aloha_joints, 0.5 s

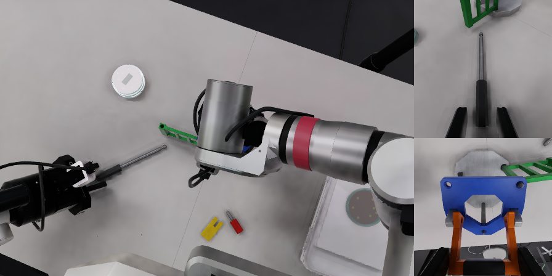R joints -98 -21 98 -84 119 -66 16, 358 30 160, 27 -3 -96, 14 99 1, 74. L joints -1 60 -55 -82 33 -25 91, 160 270 29, 53 -54 -65, -71 -71 0, 31. Camera 165 19 1067, 15 5 -99, 33 -94 0
[-0.020, 1.040, -0.958, -1.423, 0.570, -0.443, 1.590, 0.35, -1.703, -0.368, 1.706, -1.462, 2.070, -1.153, 0.272, 0.84]

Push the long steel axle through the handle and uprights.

[-0.046, 1.015, -0.969, -1.395, 0.565, -0.438, 1.583, 0.34, -1.703, -0.368, 1.706, -1.462, 2.070, -1.153, 0.272, 0.39]
